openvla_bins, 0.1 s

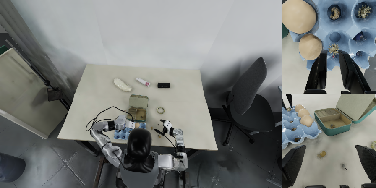R 129 239 1105, -81 -25 53, 53 -70 48, 82. L -134 264 1103, -3 54 84, -15 83 -54, 18. Camera 1119, 1 -56 -83

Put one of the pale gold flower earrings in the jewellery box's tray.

128 128 128 128 128 128 255 137 117 128 134 131 129 37
